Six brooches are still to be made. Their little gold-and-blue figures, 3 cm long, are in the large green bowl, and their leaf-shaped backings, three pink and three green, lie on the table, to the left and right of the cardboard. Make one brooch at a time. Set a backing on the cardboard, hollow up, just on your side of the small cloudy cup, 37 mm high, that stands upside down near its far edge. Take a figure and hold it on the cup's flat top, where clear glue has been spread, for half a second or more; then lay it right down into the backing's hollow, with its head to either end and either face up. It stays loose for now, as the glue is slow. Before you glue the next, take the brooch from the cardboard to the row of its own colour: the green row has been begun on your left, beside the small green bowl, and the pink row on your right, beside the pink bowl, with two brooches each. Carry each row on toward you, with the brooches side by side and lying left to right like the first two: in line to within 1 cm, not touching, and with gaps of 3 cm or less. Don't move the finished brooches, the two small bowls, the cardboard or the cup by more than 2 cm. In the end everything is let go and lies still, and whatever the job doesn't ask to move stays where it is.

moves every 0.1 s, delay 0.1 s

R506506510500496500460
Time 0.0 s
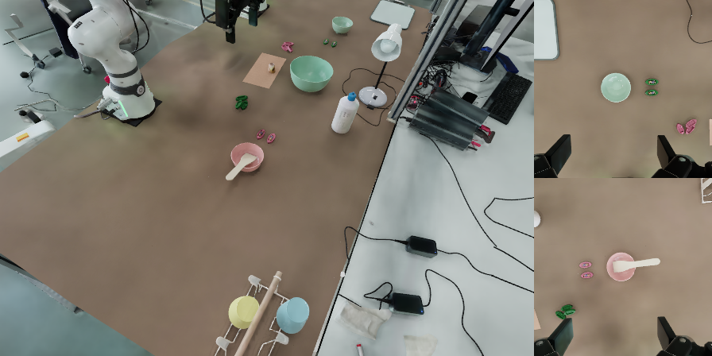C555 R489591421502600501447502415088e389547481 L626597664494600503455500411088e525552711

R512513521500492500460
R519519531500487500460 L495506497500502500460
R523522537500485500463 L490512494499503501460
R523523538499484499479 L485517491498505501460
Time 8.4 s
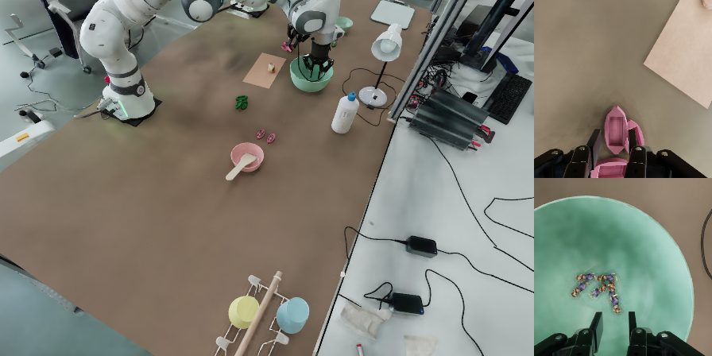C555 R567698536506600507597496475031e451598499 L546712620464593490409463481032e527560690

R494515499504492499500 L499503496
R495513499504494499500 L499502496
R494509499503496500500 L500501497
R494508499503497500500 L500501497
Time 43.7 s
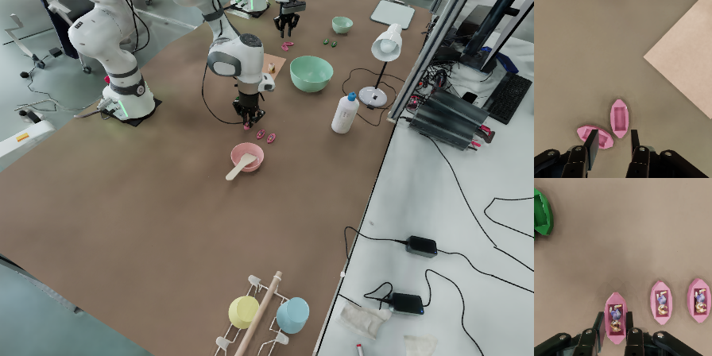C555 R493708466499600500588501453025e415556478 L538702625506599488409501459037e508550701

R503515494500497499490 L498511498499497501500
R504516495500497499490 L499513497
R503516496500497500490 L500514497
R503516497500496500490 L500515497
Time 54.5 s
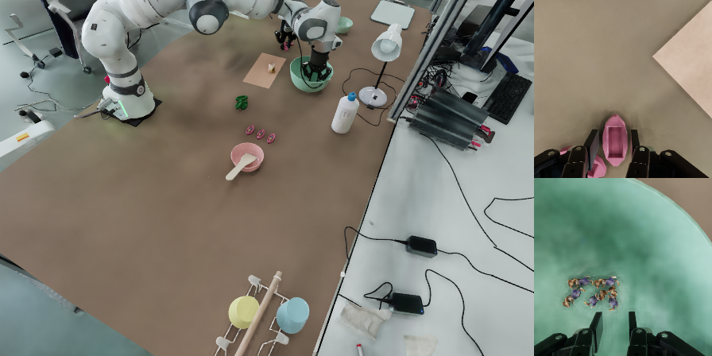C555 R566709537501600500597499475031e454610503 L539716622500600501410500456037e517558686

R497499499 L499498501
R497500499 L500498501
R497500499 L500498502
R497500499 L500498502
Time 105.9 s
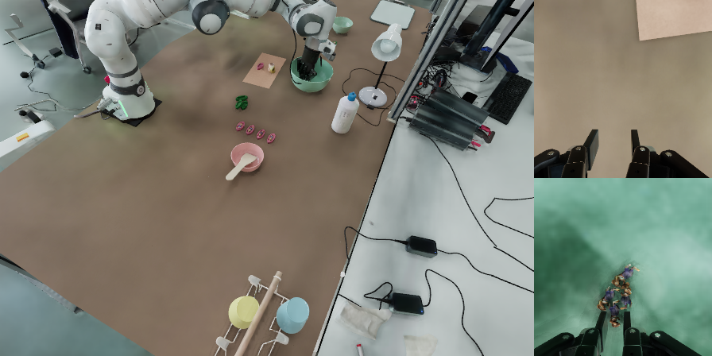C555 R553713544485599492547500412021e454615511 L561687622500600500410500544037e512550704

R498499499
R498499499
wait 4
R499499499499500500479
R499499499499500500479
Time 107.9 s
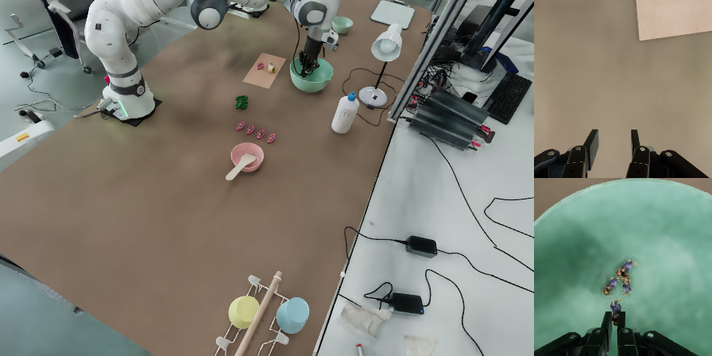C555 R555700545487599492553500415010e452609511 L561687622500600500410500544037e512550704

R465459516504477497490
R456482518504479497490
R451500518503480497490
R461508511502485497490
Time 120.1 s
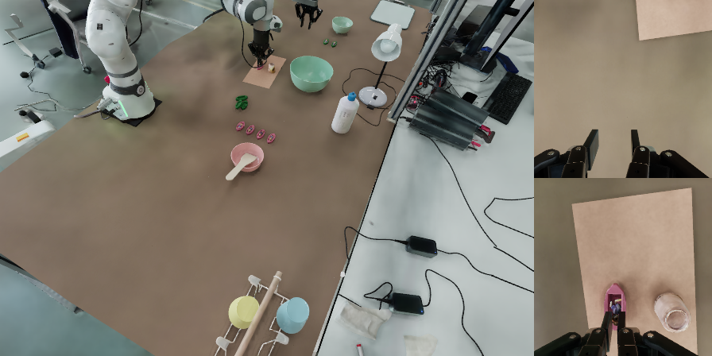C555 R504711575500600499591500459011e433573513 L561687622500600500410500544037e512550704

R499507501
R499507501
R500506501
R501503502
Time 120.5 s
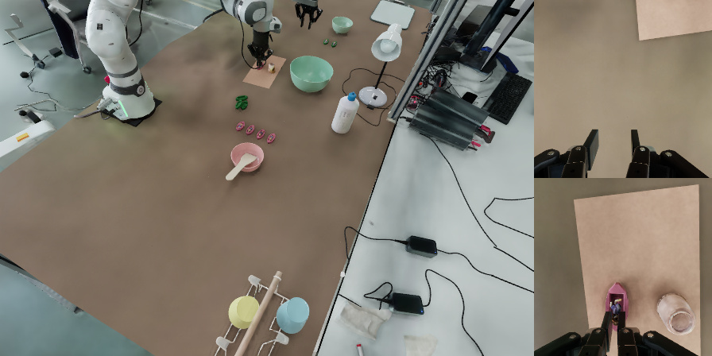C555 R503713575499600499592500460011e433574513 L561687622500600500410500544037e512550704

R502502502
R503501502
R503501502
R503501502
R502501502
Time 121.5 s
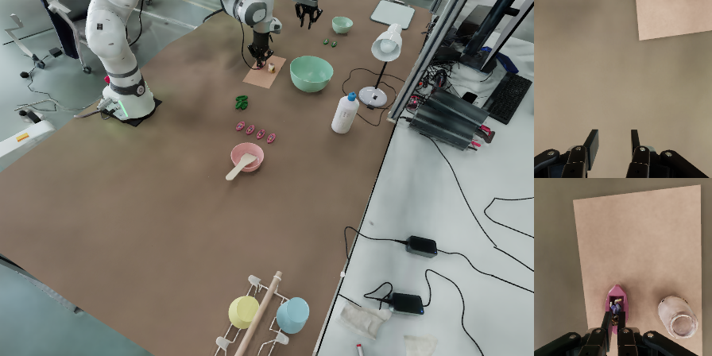C555 R504713575499600500592501460010e434574513 L561687622500600500410500544037e512550704

hold
hold
hold
R499499500500500500529
R499499500500500500529
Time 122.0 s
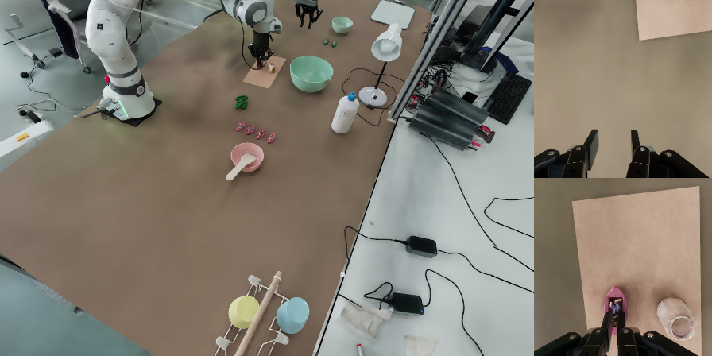C555 R504713575499600500592500460011e434575513 L561687622500600500410500544037e512550704

R499499500500500500529
R500499499500500500517
R500501500
R500503500500502500500
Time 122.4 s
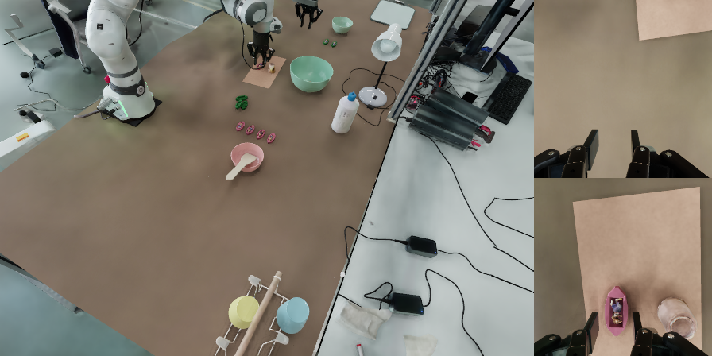C555 R504713575499600500592501460040e434575513 L561687622500600500410500544037e512550704

R500505501
R500506502500504500500
R501505502500504500500
R501504502500504499500
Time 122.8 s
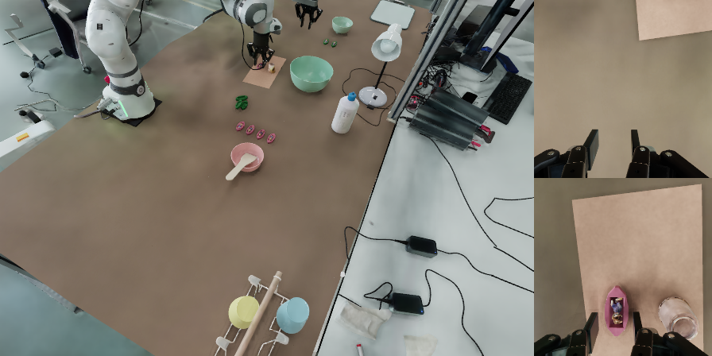C555 R504714575499600500591501459040e434575513 L561687622500600500410500544037e512550704

R502502502500503499500
R502502502
R502501502
R501501502
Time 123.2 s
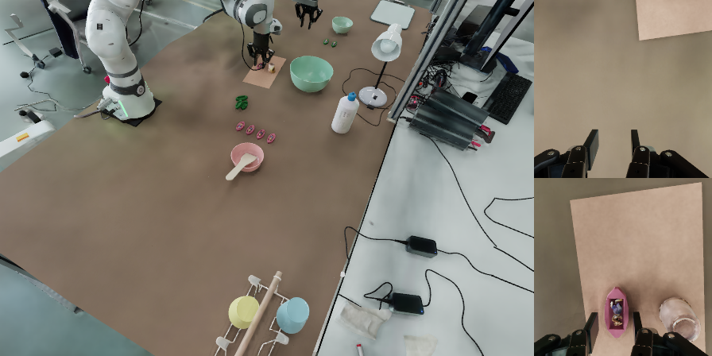C555 R504715575499600500591501458040e434575513 L561687622500600500410500544037e512550704

R501501501
hold
hold
hold
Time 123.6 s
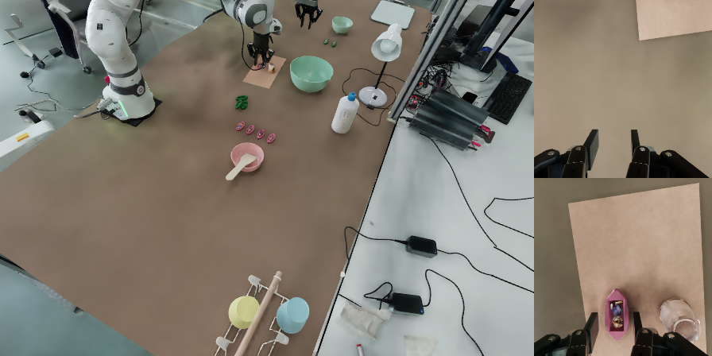C555 R504715576499600500590501457040e434575513 L561687622500600500410500544037e512550704

hold
hold
hold
hold
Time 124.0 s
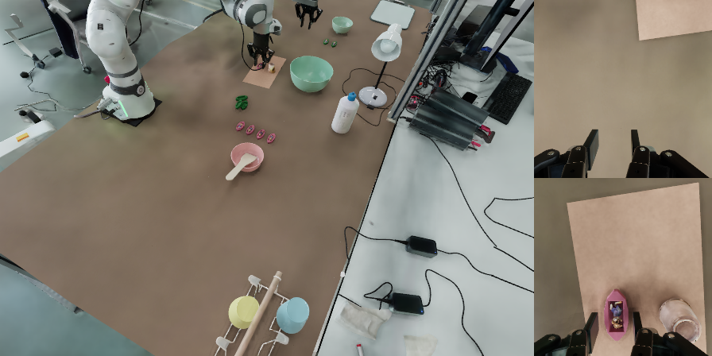C555 R504715576500600500590500457040e434576514 L561687622500600500410500544037e512550704

hold
hold
R500500500500500500460
R500500500500500500460
R500500500500500500462
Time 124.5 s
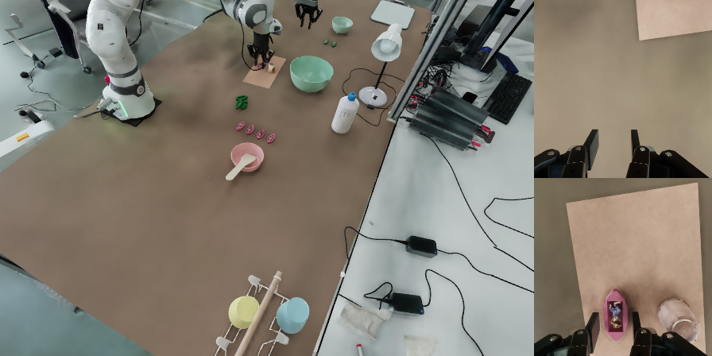C555 R504715576500600500590500457031e434576514 L561687622500600500410500544037e512550704

R500500500500500500475
R500500500500500500475
R500500500500500500475
R499487499
R498474497
R492473483
R484474468
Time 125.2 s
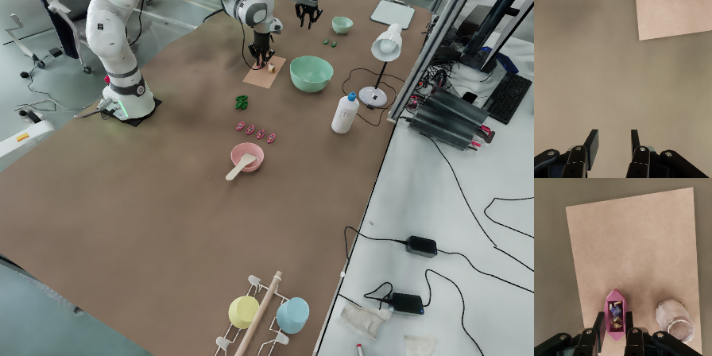C555 R505713576501600500590499457025e434575513 L561687622500600500410500544037e512550704

R475478456
R469484448
R466487447
R465490447502498502490
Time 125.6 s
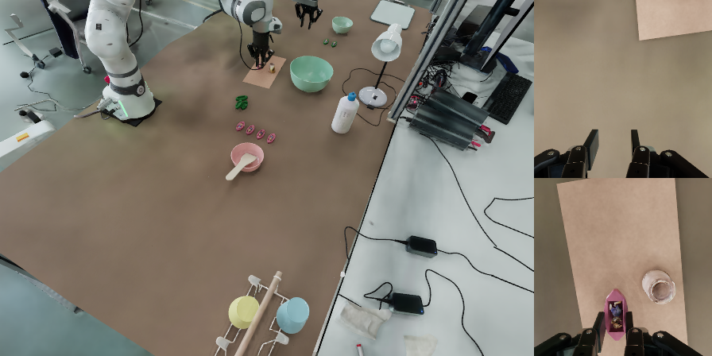C555 R503709566501600498589498455025e430569509 L561687622500600500410500544037e512550704

R470491461502498502490
R472491462502499502490
R473491461502499502490
R473491456502499502490
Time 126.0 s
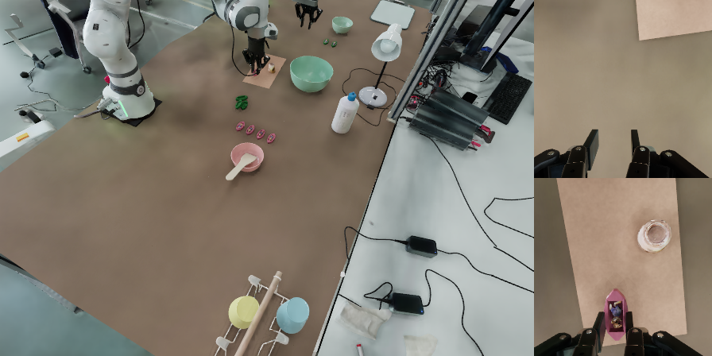C555 R498709554501600498589498455025e426564504 L561687622500600500410500544037e512550704

R476491464502499501490
R476490462 L501500491500502500494
R475490460 L501499483500503500494
R474491455 L502499475500505500494
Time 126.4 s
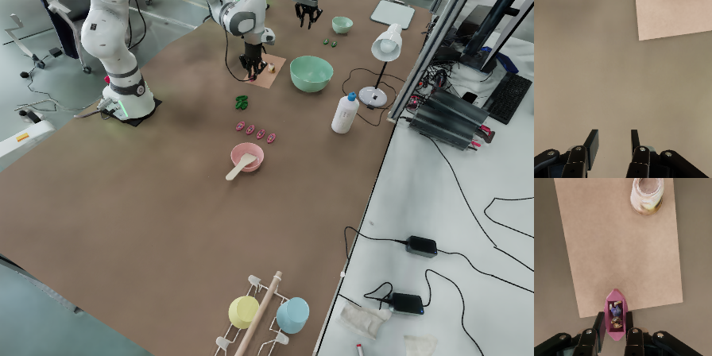C555 R495709543501600498589499455025e423561500 L561687621500600500411500545034e512550704

R478491463 L503500477500504501500
R478491461 L504503467500506501500
R477491459 L505506458501507502500
R476491454 L505507449501509502500
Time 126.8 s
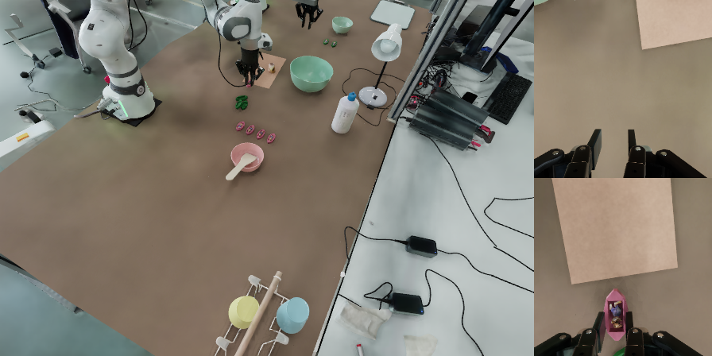C555 R492709532500600499589499455025e419558497 L561684616502600499412502548031e513550702

R479491463 L504508456501508502500
R479491461 L504509453501508502500
R478491460 L504509451501509502500
R477492454 L505508446501510502500
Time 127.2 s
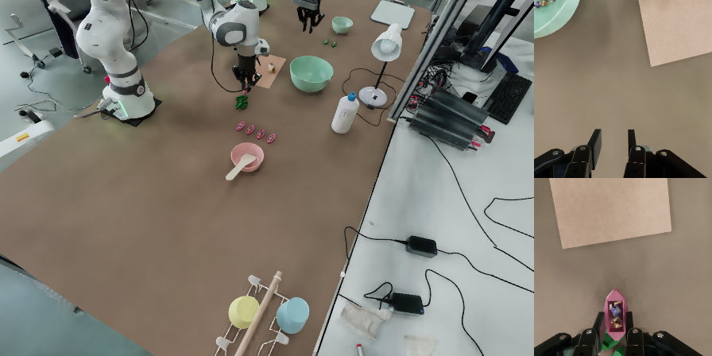C555 R489709521500600499589500455025e416556493 L562684605501600499416502555031e517553697

R479492462 L504508455501509502500
R479492460 L504508453501509502500
R479492459 L505509451501511502500
R478492454 L505508446501512502500
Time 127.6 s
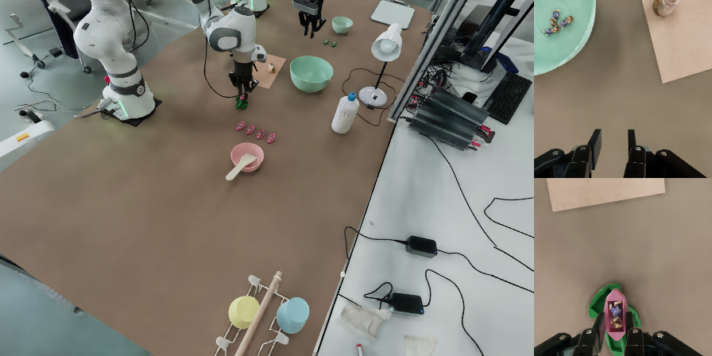C555 R486709510500600499589500455025e413554490 L563683594501600500420501560031e522557690

R480492462 L504509455501510502500
R479492461 L504510453501510502500
R479492460 L504510451501511502500
R477492455 L505509445501512502500
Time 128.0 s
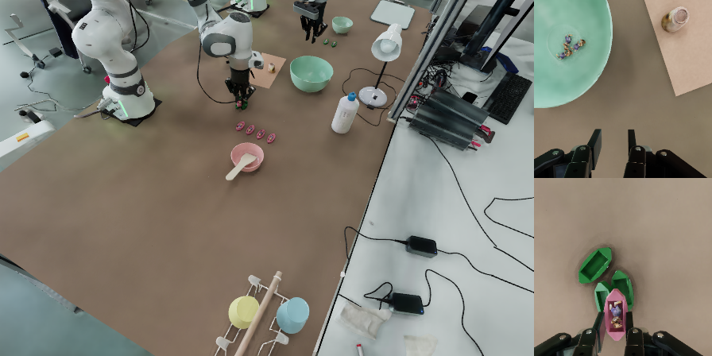C555 R483709499499600499590500455025e410553488 L563683582501600500425501566031e526562684

R480492463 L504509454500510501500
R480492463 L504510452500511501500
R479492463 L504511450501511501500
R478492459 L504510447501512502500
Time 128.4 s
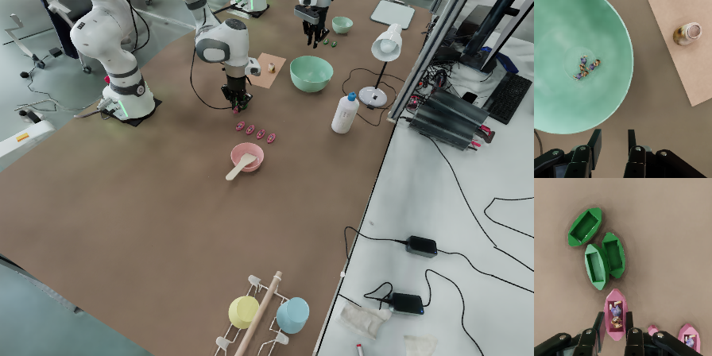C555 R480709487499600499590500455025e408552485 L564682571501600499430501572031e529569677

R480493466 L503511454501510502500
R483499476 L503512456501510502500
R485503486 L503513460501509501500
R486507491 L502512462500509501500
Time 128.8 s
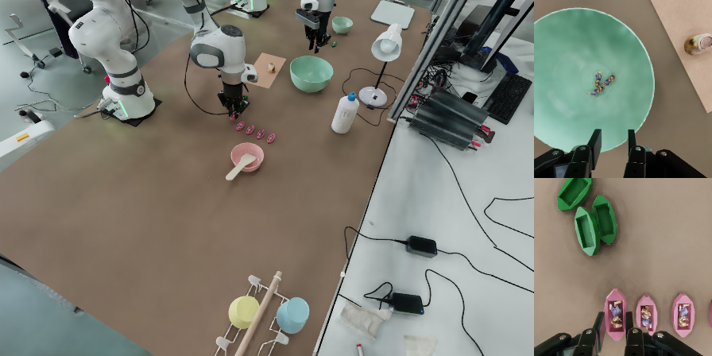C555 R477709478500600499589500455025e406552483 L565681560501600500436500577031e531576670

R487509492 L501511465500508501500
R488510492 L501511469500508501500
R490509494 L500512477501506501500
R491509495 L500512479501506501500
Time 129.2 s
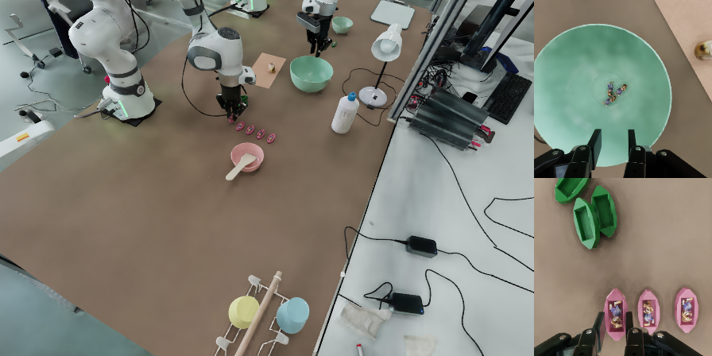C555 R476710476500600499589499454025e407552483 L566681553500600500440501580031e532582665

R492509496 L500512481501506501500
R492509497 L499511481501506501500
R492510497 L499511480500506500500
R493510497 L499512480500506500500
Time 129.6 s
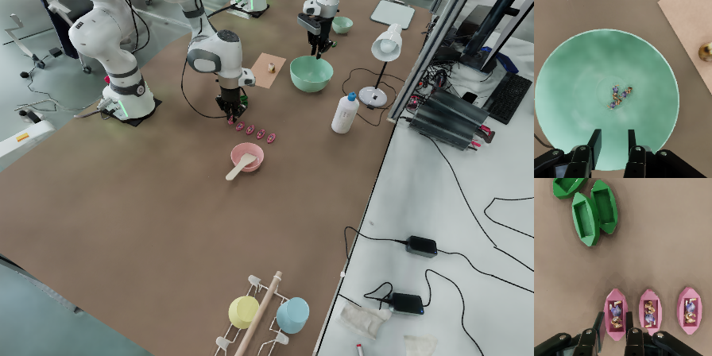C555 R476712476500600500589499455025e409553482 L566681550500600500441500581031e532586663

R493509498 L498512482500506500500
R494507498 L498512485501505501500
R494505499 L498512488501505501500
R495503499 L498512490501504501500
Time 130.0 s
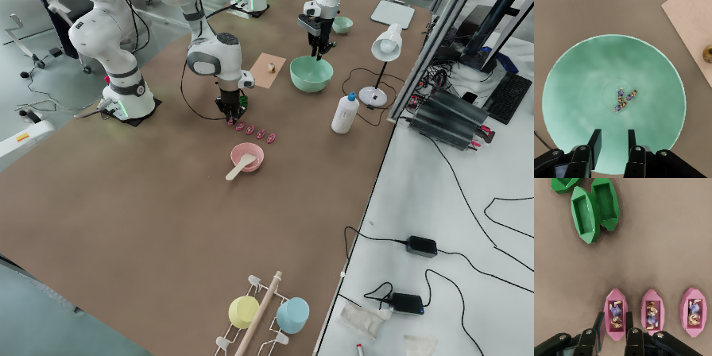C555 R475714476500600500590500456025e410554481 L566681547500600500442500582031e532589661

R495502499 L498512491500504500500
R495502499 L497512492500504500500
R495502499 L497512492500504500500
R495502500 L498510492500503500500
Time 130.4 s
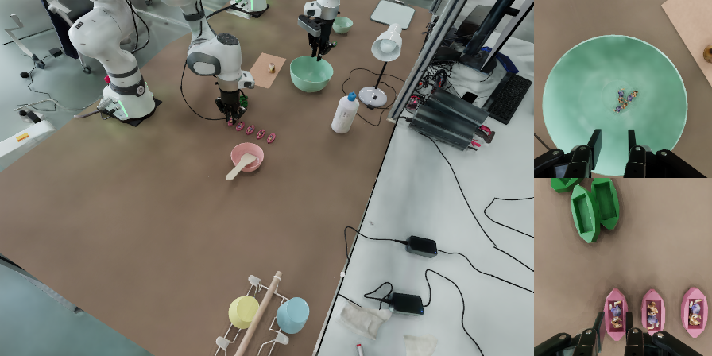C555 R475714475500600500590500456025e410554481 L566682547500600500443500582031e532590660

R496501500 L500507493
R497500500 L502503496
L502500499
L502498501
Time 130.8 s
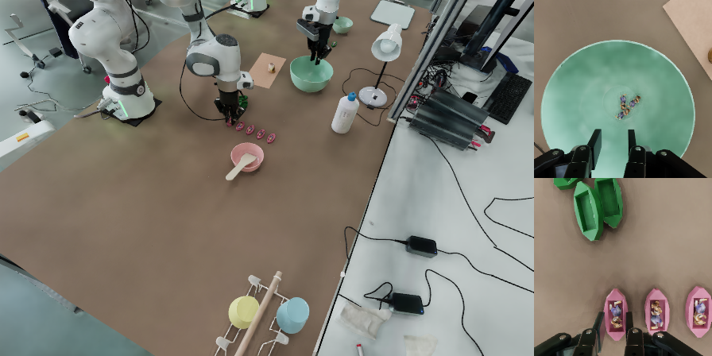C555 R474715475500600500590500456025e410554481 L565685544500600500445500584031e531593658

L501497502
L500498503
L499499503
L498499503
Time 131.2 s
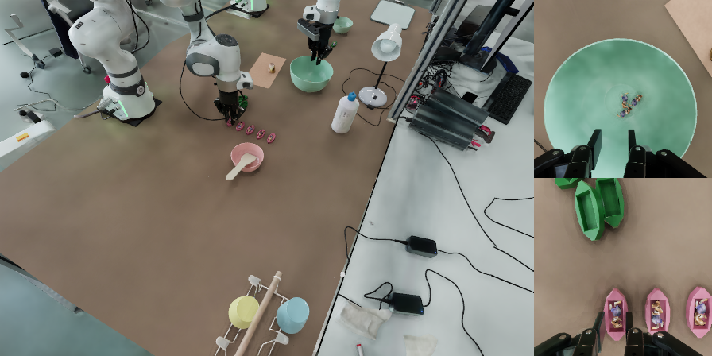C555 R474715475500600500590500456025e410554481 L566684544500600500445500584031e531594658

L498499502
L498499502
L499499502
L499499502
L499499502
L499499502
L499499502
L499499502
L499499502
L499500502
L499500502
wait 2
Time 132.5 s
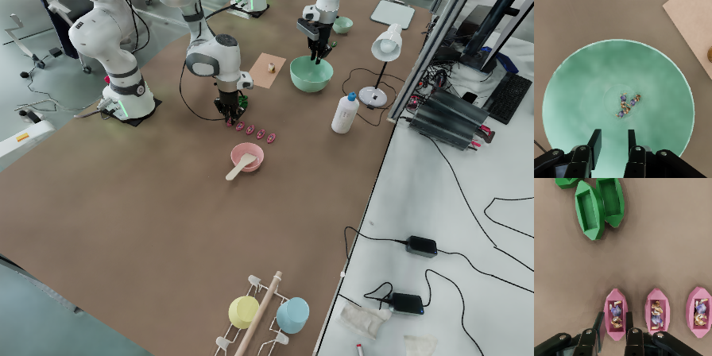C555 R474715475500600500590500456025e410554481 L566684545500600500446500584031e531593658

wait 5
R499501500
R499502500
R499502500
hold
R500501500500501500514
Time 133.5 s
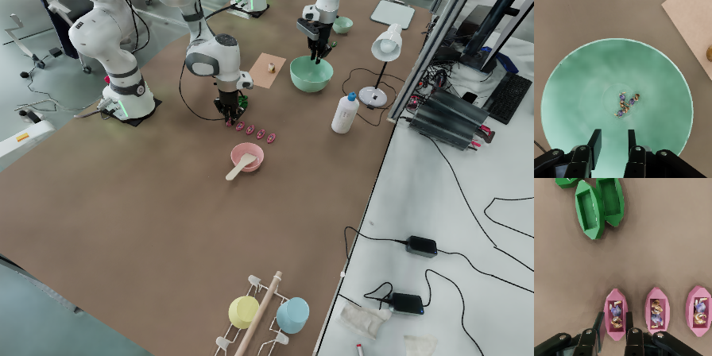C555 R474715475500600500590500456025e410554481 L566684545500600501446500584031e531593659

R501501501500501500511
R501501501500501500511
hold
R501490502
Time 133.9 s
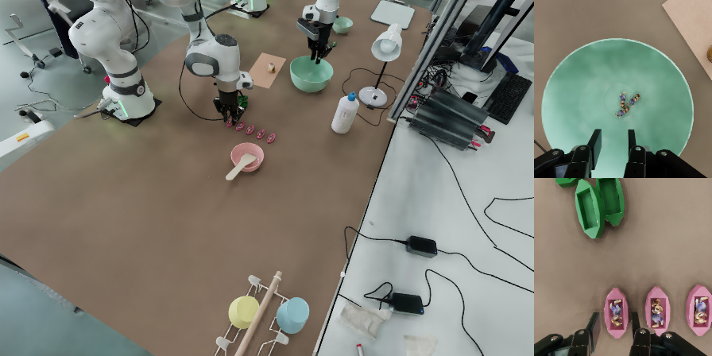C555 R474715475500600500590500456036e410554481 L566684545500600500445500584031e531593659

R501480504
R503475518500498499500
R503473532499495498500
R501477535499494499500
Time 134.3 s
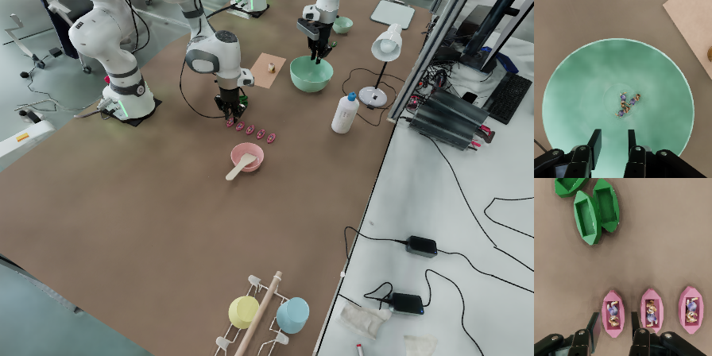C555 R476711477502600500590498456036e407552483 L566684545500600500445500584031e531593659

R500481541498493499500 L498509499
R501484544498494498500 L496517499500501501500
R501487542498495498500 L495521498
R501488539498496498500 L493532497500502500500
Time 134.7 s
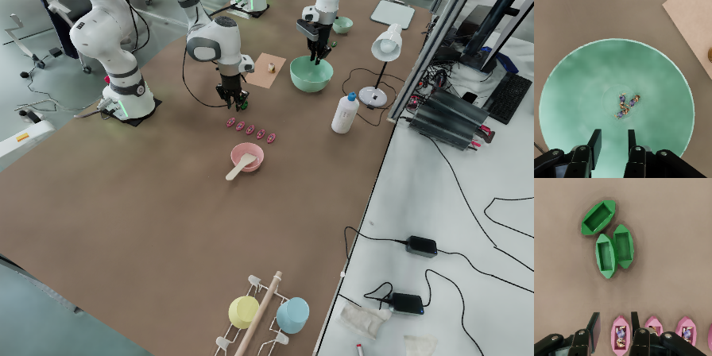C555 R478706489505600499593495463036e402550487 L565686545500600500445500584031e531593658

R502489533498496498500 L492539495
R502491527497496498500 L493541495
R502494520498497499500 L494538494500502499500
R501497515 L496532494
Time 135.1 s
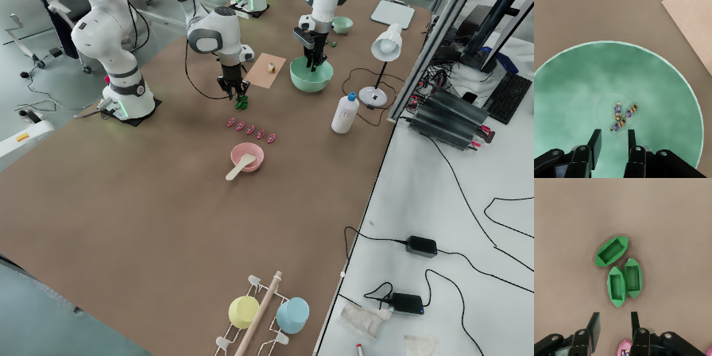C555 R479703498508600499594492468036e400549490 L562695545498600500446499584031e532595658

R501498511 L497526494501502498500
R502499509 L498521494501502497500
R502499508498500500500 L500517494501502497500
R503501507 L501515493500502497500
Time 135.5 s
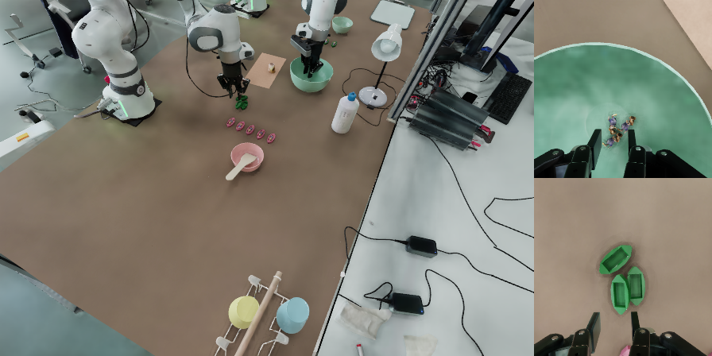C555 R478703501508600498595492469036e400549491 L560703545497600500447498585031e532598656

R503503506 L502514493500502497500
R503504505 L503514493500502497500
R503506504 L502514493500502497500
R504507504 L502513493500502496500
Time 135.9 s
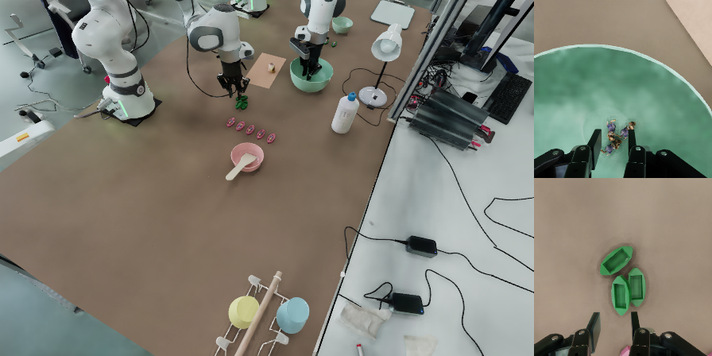C555 R478703501509600497595491470036e400549491 L559706545497600500447498585031e532600656

R504507504 L503510494500502496500
R504507504 L503508494501502496500
R504507504 L504506495501502497500
R504507504 L504505495501501497500
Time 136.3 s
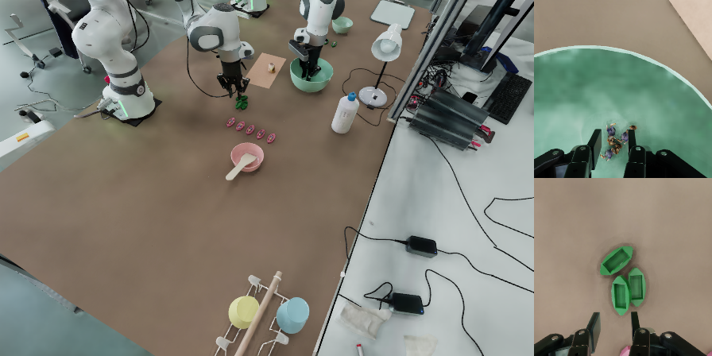C555 R478703501509600497595491470036e400549491 L559708545497600500448499585031e532601655

R504507504 L504504495501501497500
R505505504 L504504495501501497500
R505504503 L503504494
R505502502 L502503495
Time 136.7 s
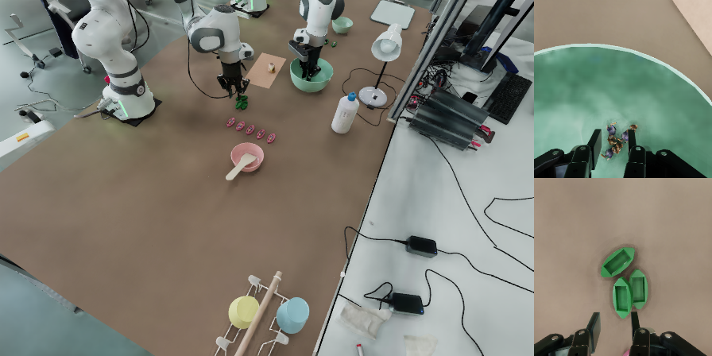C555 R478705502508600497595491469036e402550491 L559708544499600500449499586031e532601655

R503500501 L502502496
L502500499
R499498500 L502499500
R498498499 L501498501
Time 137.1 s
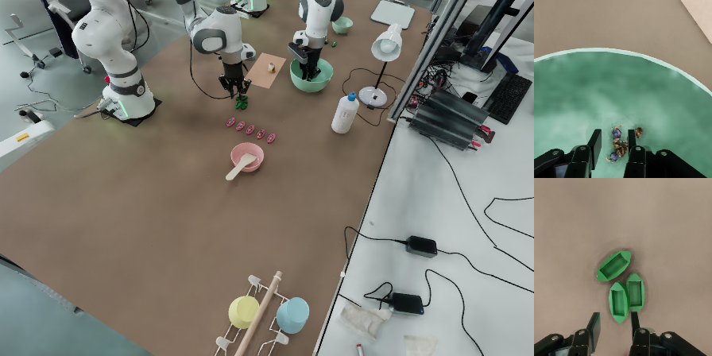C555 R480706503508600497595492469036e404550490 L560709543500600500449500586031e531603654

R498498499 L500499502
R498498499 L499499502
R498498499 L499500502
R498498499 L499500502
R498498499 L499500502
R498498499 L499500502
R498498499 L499500502
R498498499 L499500502
R498498499 L499500502
R498498499 L499500502
R498498499 L499500502
R498498499
R498498499
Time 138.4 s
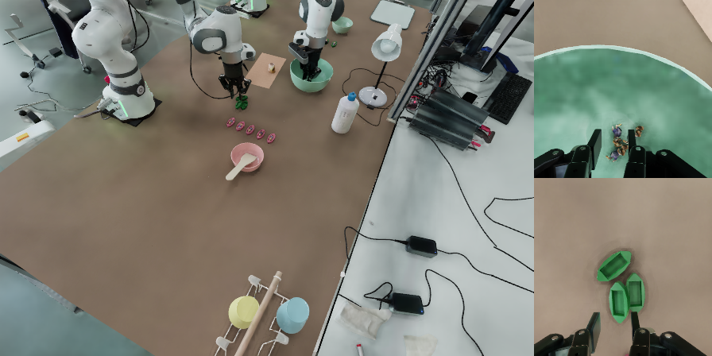C555 R480705503508600497595491469036e404550490 L560709543500600501448499586031e531604654

hold
L500498500
L500498500
L500498500
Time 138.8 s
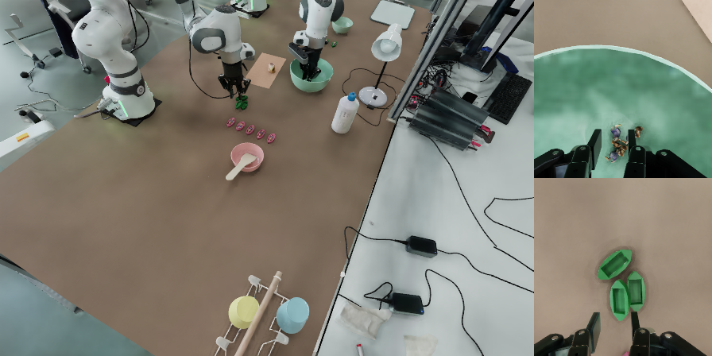C555 R479705502508600497595491469036e403550491 L560709543500600501449499586031e531604654

L500498500
hold
hold
hold
hold
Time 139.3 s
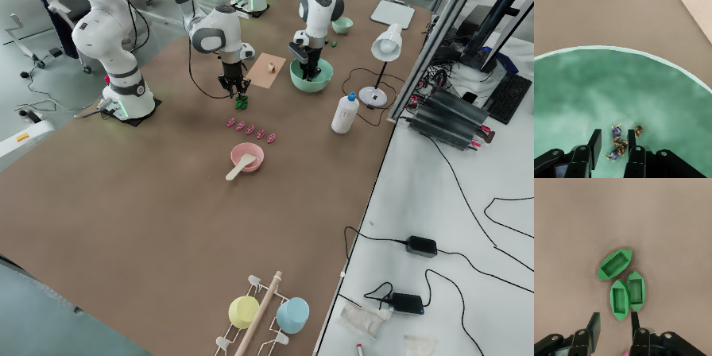C555 R479705502508600497595491469036e403550491 L560709543500600501449499586031e531604654

hold
hold
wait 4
L494503496499500500490
L488507492499500500490
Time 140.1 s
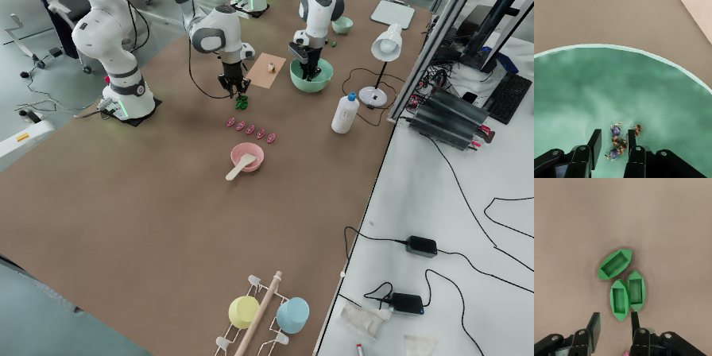C555 R479705502508600497595491469036e403550491 L560709543500600501449499586031e531603654

L488510493499500500490
L492513494
L496514495
L499515495
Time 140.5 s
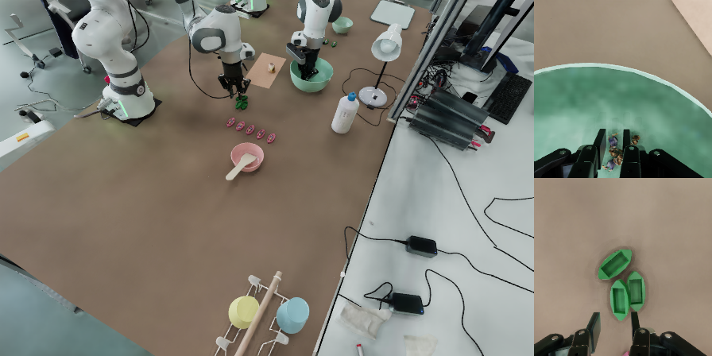C555 R479705502508600497595491469036e403550491 L557710543499600500449499586021e531603654

L500515495
L501515494
L502513494
L502510494
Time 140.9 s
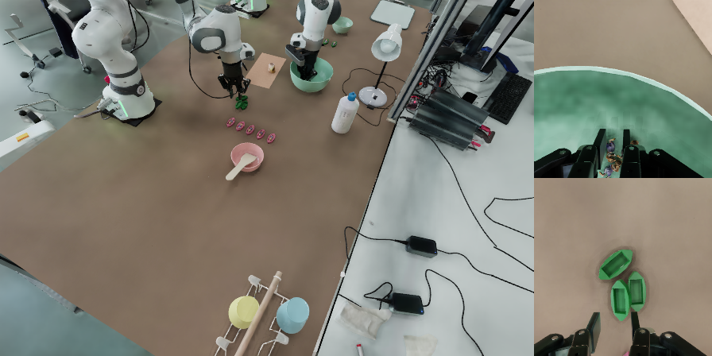C555 R479705502508600497595491469036e403550491 L557712543499600500449499586021e531604654

R503507502498498495500 L504508495
R504513504496497491500 L507507496
R504513505497498491500 L507507497
R502519508498499491500 L508507498
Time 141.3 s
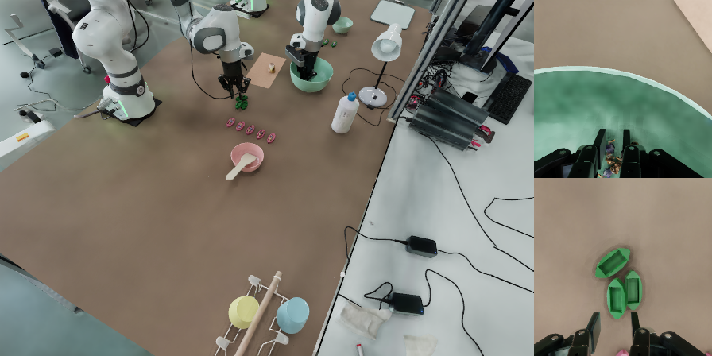C555 R480705502513599493595486472036e403550490 L557713543499600500449499586021e531604653

R502520509499498492500 L509506499
R503519508500499493500 L508506499
R505518507501500496500 L508506499
R507517506 L508506500
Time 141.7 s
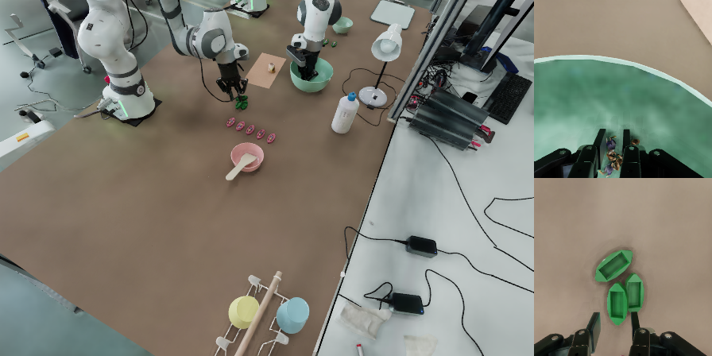C555 R480708503521597489594477475036e407552491 L558713543499600500448499586021e531604654

R507518505 L508506500
R505516505 L507506500
R504516504503500500500 L508505501
R503515504503500500500 L509505501
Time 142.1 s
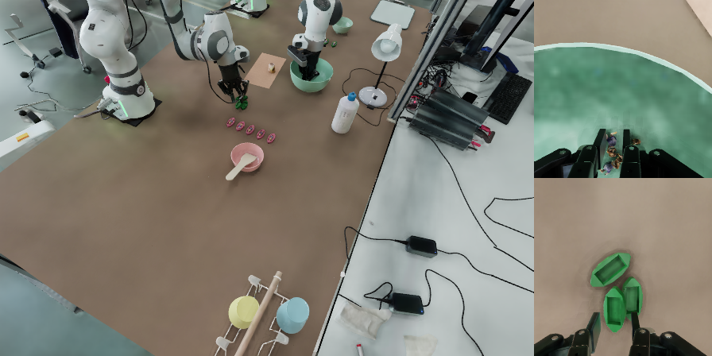C555 R481711503522597488594476475036e410553491 L559713544499600500448499585021e532604654

R502513504503500500500 L508505501
R502511504503500500500 L506504500
R501509504503500500500 L505504499
R501508504503500500500 L504504499
